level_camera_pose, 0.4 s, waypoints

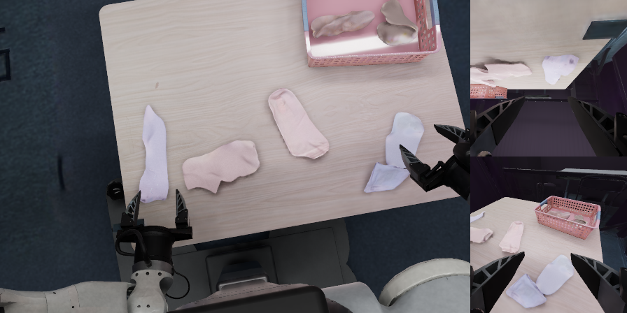R 372 928 172, -43 60 68, 85 1 52, 80. L -161 992 70, -5 46 89, -100 0 -6, 75. Camera 1077, 0 99 15, 100 0 0
R593732293457560568585501552080 L460748267495546589400500494075

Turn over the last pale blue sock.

L437741282480532593402486483076
